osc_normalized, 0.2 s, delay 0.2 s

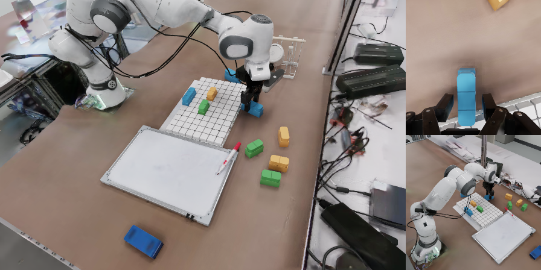R 703 127 40, -3 -1 -100, -29 -96 1, 47. Camera 879 -602 722, -34 56 -76, 91 41 -11

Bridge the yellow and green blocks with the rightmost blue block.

[-0.001, -0.002, -0.001, 0.000, 0.000, 0.000, -0.49]
